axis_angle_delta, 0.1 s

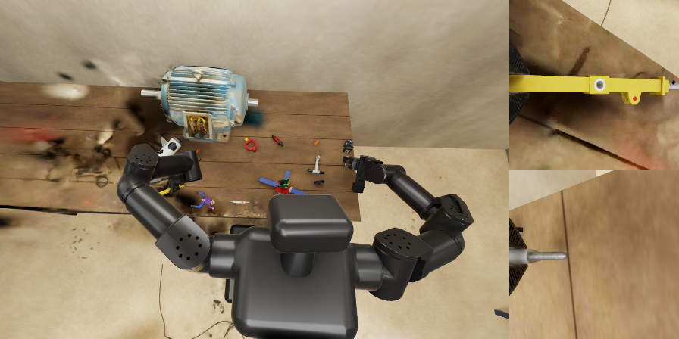R 482 -375 61, 51 4 -86, 3 100 6, 13. L 247 540 53, -25 44 -86, 88 47 -2, 16. Camera 50 92 1179, 29 2 -96, 8 -100 0

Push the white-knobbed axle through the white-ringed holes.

right position: -0.2 6.6 1.7; rotation: 0.81 0.44 0.40 11.3; gripper: 0.0
left position: 0.8 -4.4 2.7; rotation: -0.65 -0.03 0.76 13.8; gripper: 0.0
